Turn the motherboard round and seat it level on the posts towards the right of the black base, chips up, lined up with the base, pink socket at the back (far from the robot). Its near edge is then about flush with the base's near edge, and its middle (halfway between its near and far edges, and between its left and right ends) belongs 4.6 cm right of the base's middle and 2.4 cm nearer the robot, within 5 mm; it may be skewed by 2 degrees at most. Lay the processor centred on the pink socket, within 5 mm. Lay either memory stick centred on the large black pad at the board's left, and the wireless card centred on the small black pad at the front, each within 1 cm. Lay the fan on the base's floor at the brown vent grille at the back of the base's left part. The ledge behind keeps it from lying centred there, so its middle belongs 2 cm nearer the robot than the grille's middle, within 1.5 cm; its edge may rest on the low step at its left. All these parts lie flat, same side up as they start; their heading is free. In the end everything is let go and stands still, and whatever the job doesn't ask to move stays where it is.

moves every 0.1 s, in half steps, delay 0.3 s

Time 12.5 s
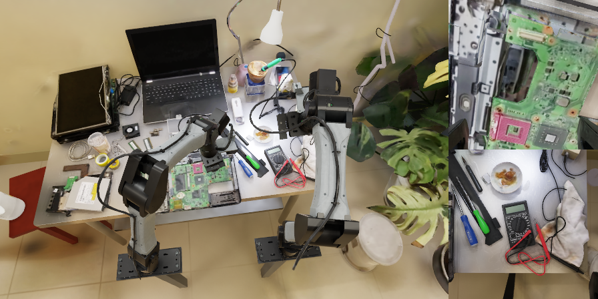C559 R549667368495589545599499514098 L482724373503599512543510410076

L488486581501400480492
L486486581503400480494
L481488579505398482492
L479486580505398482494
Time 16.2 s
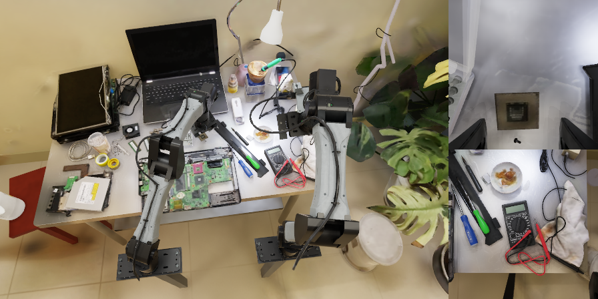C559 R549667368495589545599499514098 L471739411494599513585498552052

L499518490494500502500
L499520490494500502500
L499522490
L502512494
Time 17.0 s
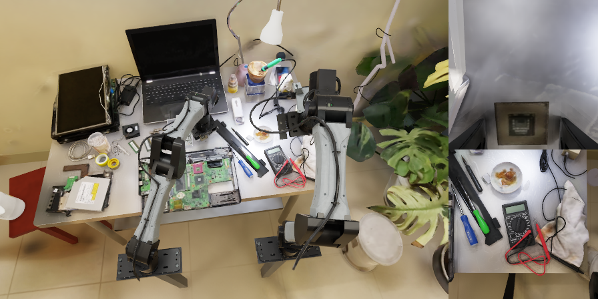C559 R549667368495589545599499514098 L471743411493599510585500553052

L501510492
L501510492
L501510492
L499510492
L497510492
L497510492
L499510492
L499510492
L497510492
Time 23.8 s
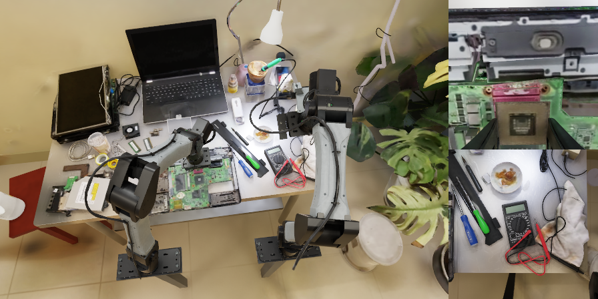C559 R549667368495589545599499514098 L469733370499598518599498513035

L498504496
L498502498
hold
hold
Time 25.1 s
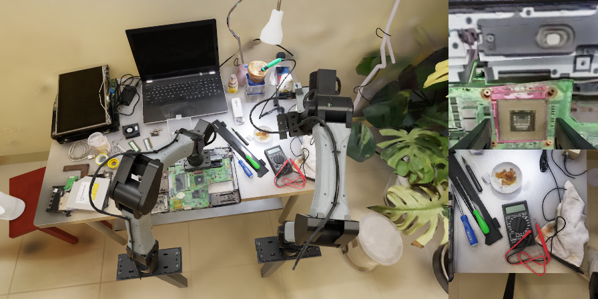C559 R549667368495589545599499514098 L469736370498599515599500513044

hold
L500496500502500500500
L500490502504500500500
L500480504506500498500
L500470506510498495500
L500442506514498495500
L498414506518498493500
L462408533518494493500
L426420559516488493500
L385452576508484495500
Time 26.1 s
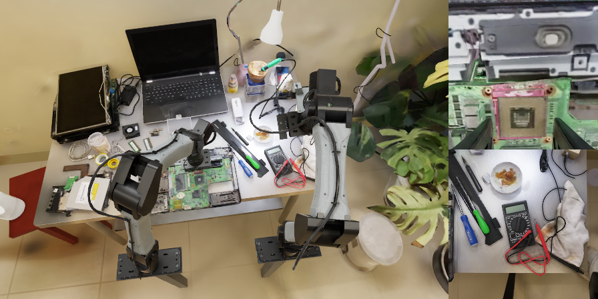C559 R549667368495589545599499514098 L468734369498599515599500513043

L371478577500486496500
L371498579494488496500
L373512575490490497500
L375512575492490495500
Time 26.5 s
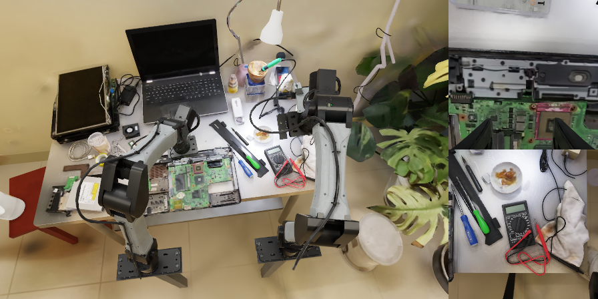C559 R549667368495589545599499514098 L455723379498598521598497522043

L377506577494490494500
L389504572496492494500
L400506567496492494500
L425520551496496494500
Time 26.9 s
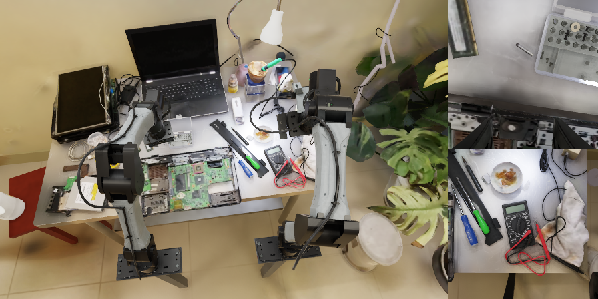C559 R549667368495589545599499514098 L432724392496599515595499533043

L443532540496496494500
L469538520496500494500
L487536509496500494500
L498522502
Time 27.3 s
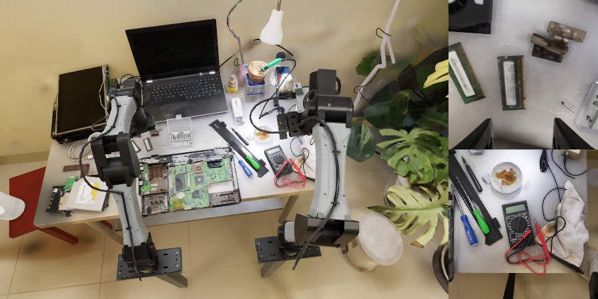C559 R549667368495589545599499514098 L415726403496599511592499539043

L498508502
hold
hold
hold
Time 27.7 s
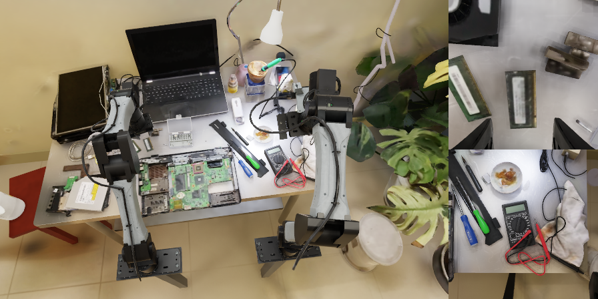C559 R549667368495589545599499514098 L412731404497600508592499539043

hold
L498504500
hold
hold
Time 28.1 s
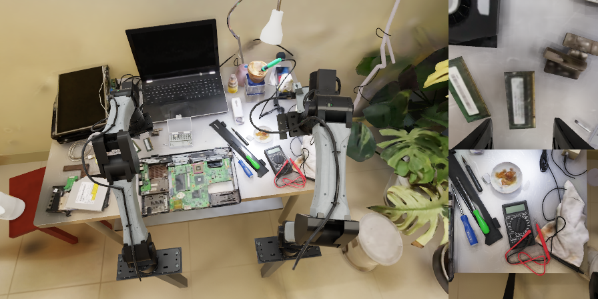C559 R549667368495589545599499514098 L413731404498600508592499539043

hold
hold
hold
L502512498498498500500
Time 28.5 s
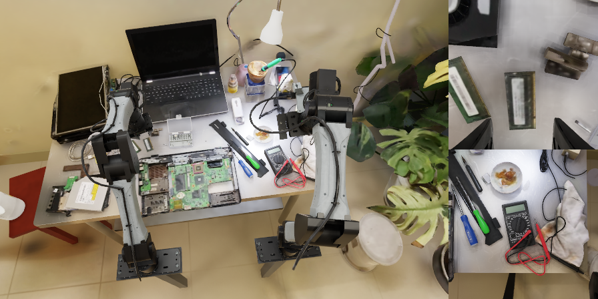C559 R549667368495589545599499514098 L412731404499600508592498539043

L504524496494496498500
L505538492490496499500
L505546490488494497500
L505542490490494497500
L505534492492496499500
L503524492494496498500
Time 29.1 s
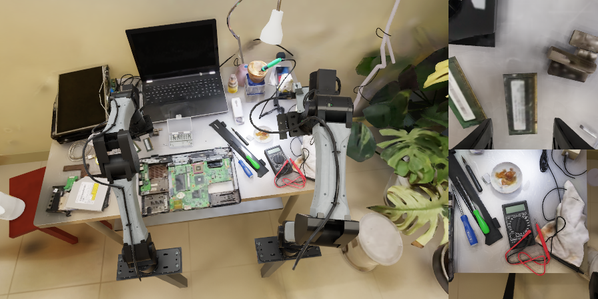C559 R549667368495589545599499514098 L413735403500600505592498539043

L504522494494496498500
L504520494494496500500
L504518494
L504512496
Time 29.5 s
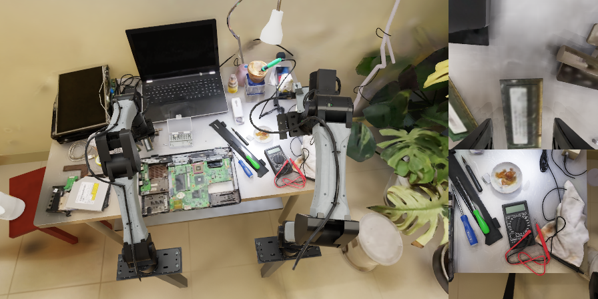C559 R549667368495589545599499514098 L413740402501600500592499540043

L504508496498496500500
L504508494
L504508494
L504508494
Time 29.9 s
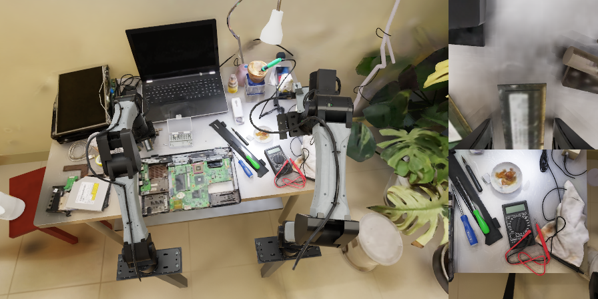C559 R549667368495589545599499514098 L413743402501600498592499540043

L504508494
L504508494
L504508494
L504508494
L504508494
L502506496
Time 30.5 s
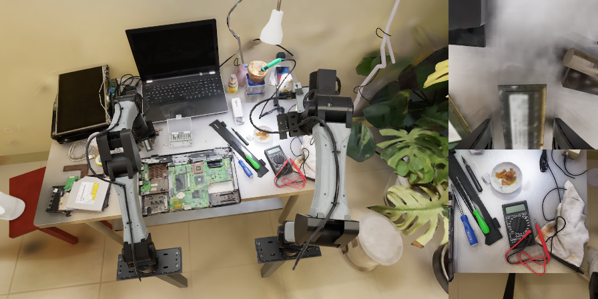C559 R549667368495589545599499514098 L413743402501600499591499541043

L502504496
L502504496
L502504496
L502504496
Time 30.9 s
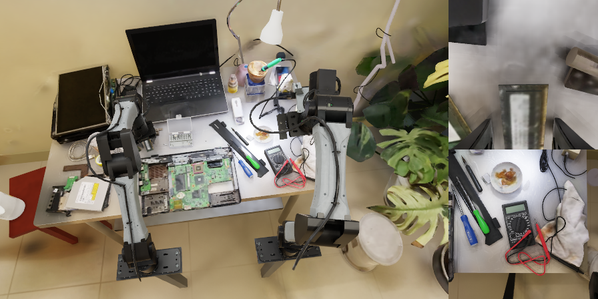C559 R549667368495589545599499514098 L413743402501600498591500542043

L502504496
L502504496
L502504496
L502504496
L502504496
L502504496498502500494
L502504496498502500494
L500504496498502500488
L500504496498500500488
L500504496498500500488
L502504498498500500488
L502504498498500498494
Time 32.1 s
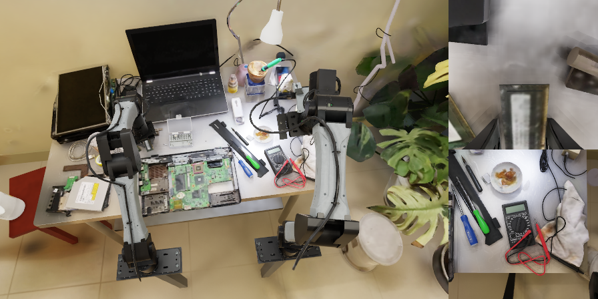C559 R549667368495589545599499514098 L413743402501600498591500542031

L500504498498500498494
L499492508502500500494
L497478518506502502504
L496462526512500501500
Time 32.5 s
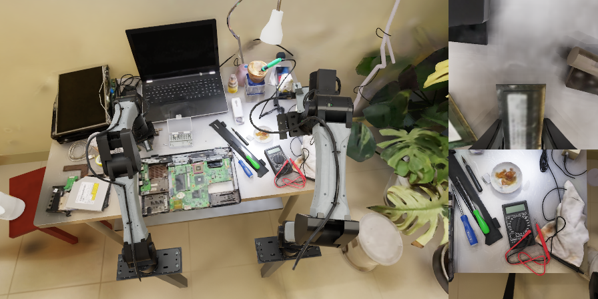C559 R549667368495589545599499514098 L413743402501600498591500542028

L494444532516500503500
L494410532522500504500
L494378530526500504500
L509342513528504504500
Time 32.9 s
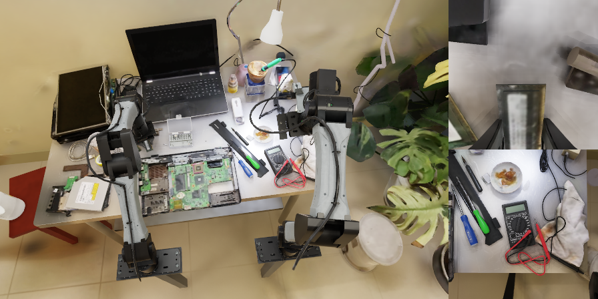C559 R549667368495589545599499514098 L413743402501600498591500542028

L520304505532506506500
L552334466534514504500
L583390430530520504500
L603446393518526501500
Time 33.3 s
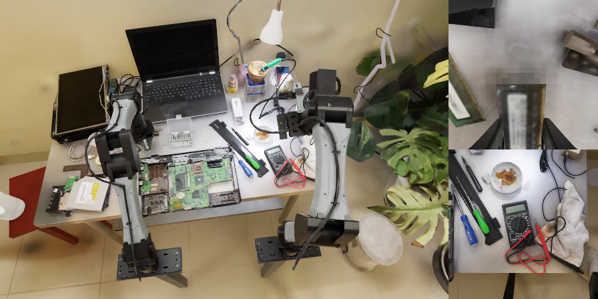C559 R549667368495589545599499514098 L413736400501600498591500542028

L606472380512526499500
L600478383512524499500
L601474389514522499500
L594472403514520497500
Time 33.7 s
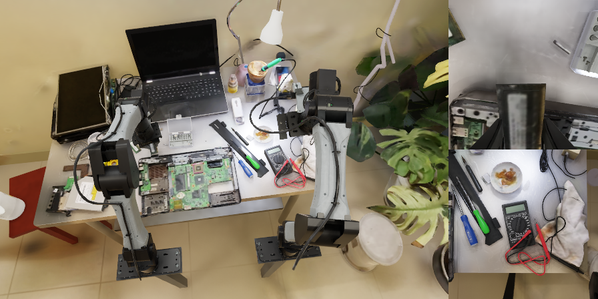C559 R549667368495589545599499514098 L427725385500600505595498531028

L586476412514516497500
L560496444512508497500
L542514467508504497500
L522518492506500498500
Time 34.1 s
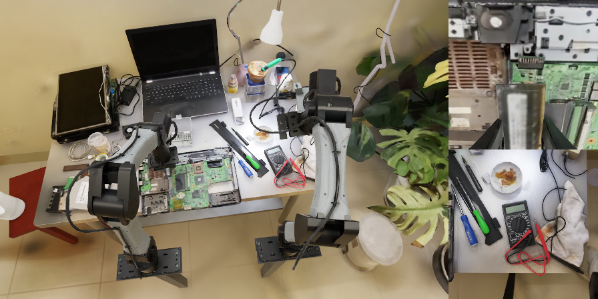C559 R549667368495589545599499514098 L444728363501600504599498516028

L510514505506498498500
L509500513508498497500
L507492512508498499500
L507484514508498497500
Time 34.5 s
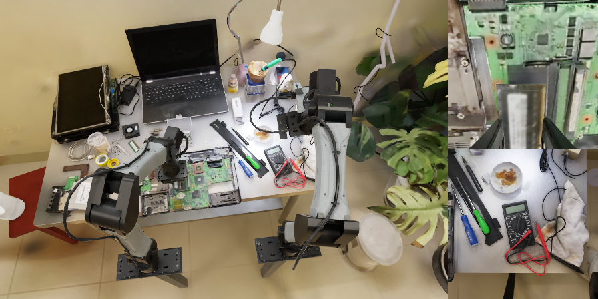C559 R549667368495589545599499514098 L450733355502600503599498512028

L507480516510498497500
L505480516510498497500
L505480516510498497500
L505480516508500497500
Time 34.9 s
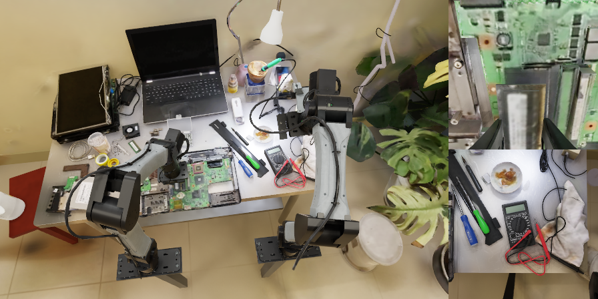C559 R549667368495589545599499514098 L450735354501600502599498512028

L505482514508500497500
L505482514508500497500
L505482514508500499500
L505486512
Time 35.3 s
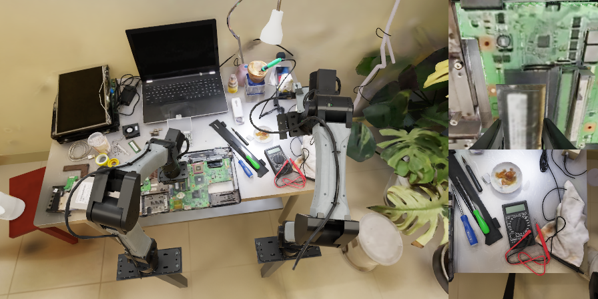C559 R549667368495589545599499514098 L450735355502600503599498513028

L503490510
L501494508
L498498504
hold
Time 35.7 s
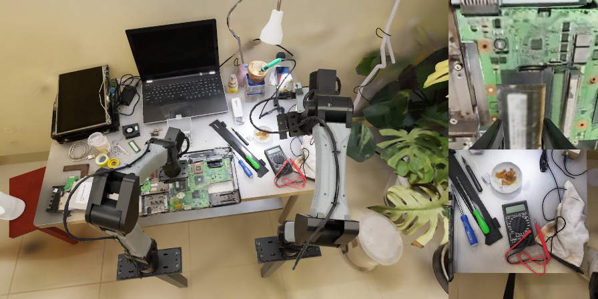C559 R549667368495589545599499514098 L451733356502600506599497513028

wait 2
L498508500498500500500
L498514500496500502500
L498522496492500503500
L498528494490500503500
L498530494488500503500
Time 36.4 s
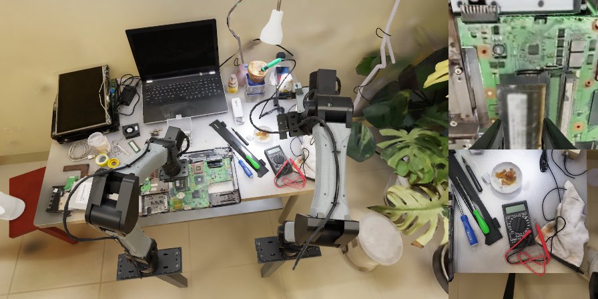C559 R549667368495589545599499514098 L451733357502600507599497513028

L495528492488500503500
L498522494490500503500
L498520494492500503500
L498518494492500503500
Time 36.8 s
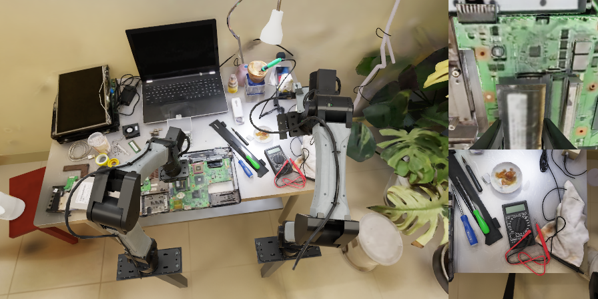C559 R549667368495589545599499514098 L451734357502600505599497513028

L497518492492500503500
L497518492492500503514
L497516492494500500508
L498514494
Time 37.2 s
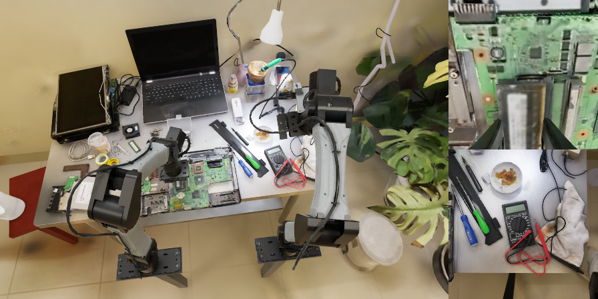C559 R549667368495589545599499514098 L451735357502600504599498513028

L498508494
L500508494
L500506496
L500504496
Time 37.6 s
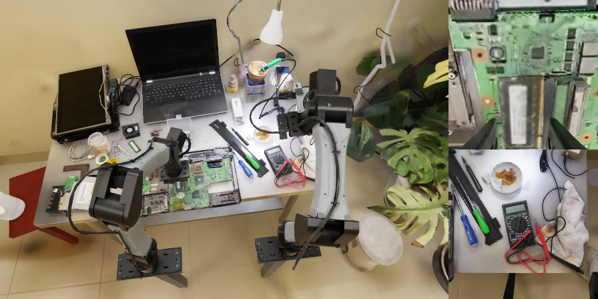C559 R549667368495589545599499514098 L451736356501600502599499513037

L500498496
L500492498502500500500
L502482502506500498500
L502472506510500497500
